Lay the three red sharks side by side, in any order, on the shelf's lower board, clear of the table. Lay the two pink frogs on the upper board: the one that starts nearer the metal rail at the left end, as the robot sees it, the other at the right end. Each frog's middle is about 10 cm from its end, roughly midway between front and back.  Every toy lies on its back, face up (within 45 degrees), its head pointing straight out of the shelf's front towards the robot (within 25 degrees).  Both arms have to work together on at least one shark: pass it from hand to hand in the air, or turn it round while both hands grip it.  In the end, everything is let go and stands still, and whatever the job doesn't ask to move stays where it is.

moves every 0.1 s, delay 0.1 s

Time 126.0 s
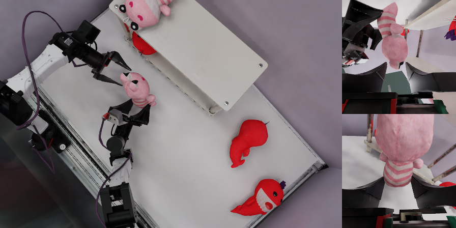C586 R473769287536493593582454465077 L462742303574551457548504588059

hold
hold
L500501499499500500460
L500501499499500500460
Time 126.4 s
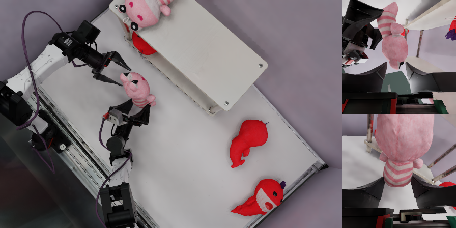C586 R473769287536493593582454465077 L462742303574551457548505588050

L500501499499500500460
L500500499499500500473
L500500499499501500473
L500500499499501500473
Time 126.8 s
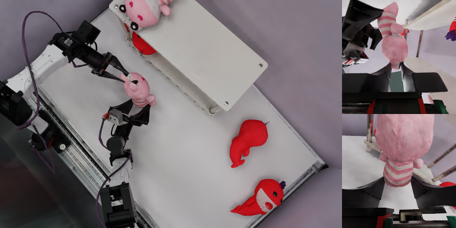C586 R473769287536493593582454465076 L462742303574551457548505588027

hold
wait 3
R501500500500500500514
R501500499500500500509
R501500499500500500509
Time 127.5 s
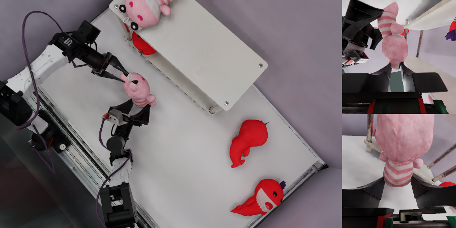C586 R473769287536493593582454465083 L462742303574551457548505588027

hold
hold
hold
hold
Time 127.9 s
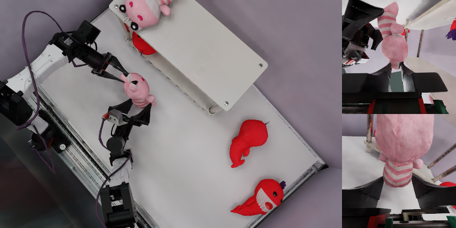C586 R473769287536493593582454465084 L462742303574551456549504587027

R497502490
R493503481
R489504469
R486503462 L501498502
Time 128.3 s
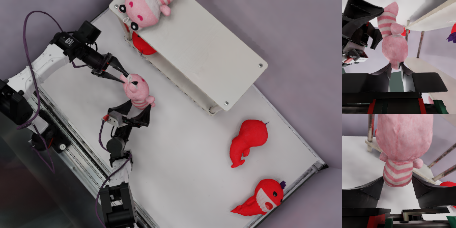C586 R471772283535494593582454466085 L462743302573551454549508587027

R484496459 L501489499506499496490
R484484460504502501500 L501482494511499494490
R491478458505504503500 L501470487517500491490
R499479455505506504500 L501461480522500488490
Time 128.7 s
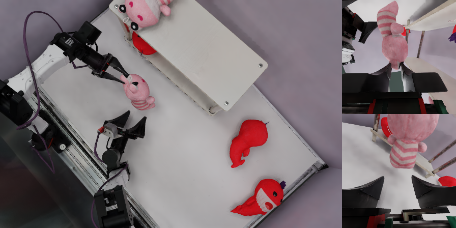C586 R465776270534498594582451470085 L463741301574550456549504587027

R504481465505507504500 L500467486520499490490
R513484466504509506500 L501471489521498491490
R519488465503511507500 L502476492521497492490
R520491464501511508500 L502482493520496493490
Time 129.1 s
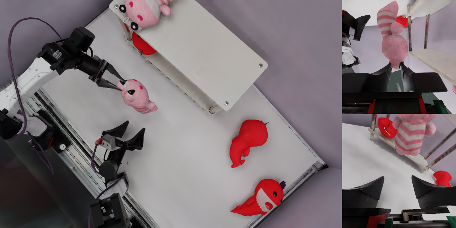C586 R468775260539499592580452465085 L462729294579548462551485585027

R524489464502512509500 L502476490521496492490
R527491466502513510500 L502471490523496490490
R527495468500513509500 L503473493522495490490
R533500468499514509484 L504473492523495489490
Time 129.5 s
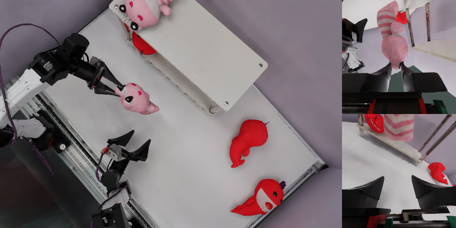C586 R474772250548500588580458457085 L462720287582547468550468581027

R537503467497515509484 L504472493523494489490
R538506468497515508488 L505474496522494489490
R540506467496516508500 L505471496523493488490
R539506467496516508500 L506469496523493487490
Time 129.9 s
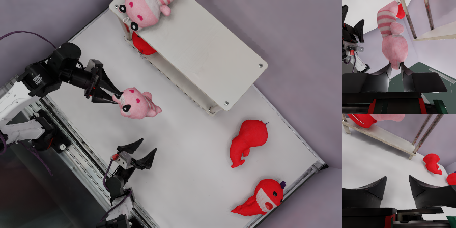C586 R483771242557504582577464448069 L463712281586544474547452574027

R536508468496515507500 L506472497522493488490
R538508466496516507500 L507468496522492486490
R539511465495516507500 L508465497523491484490
R536512466494515507500 L508466499522491484490
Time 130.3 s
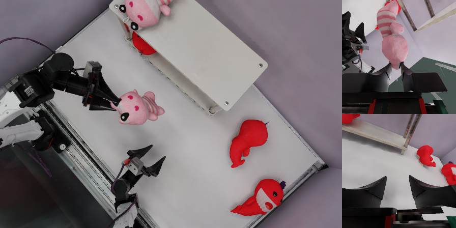C586 R493771235567509574572468439069 L463705275589540480543438566027

R539510465495516507500 L510462499522490482490
R538511464495516507500 L511460500521489481490
R535513465494515506500 L512463502520488482490
R536513462494516507500 L515460503519487480490
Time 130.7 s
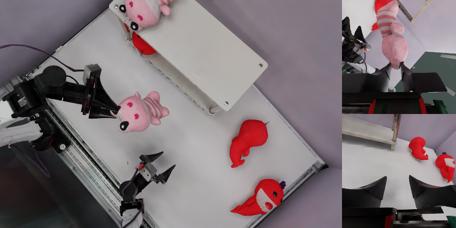C586 R504771227575514564565472429069 L465698269593533485535425556026

R536513461494516507500 L518457506519485477490
R533513463494515507500 L518458508517485477490
R533513462494515507500 L524457511516484475490
R532515461493515508500 L528455516514482473490
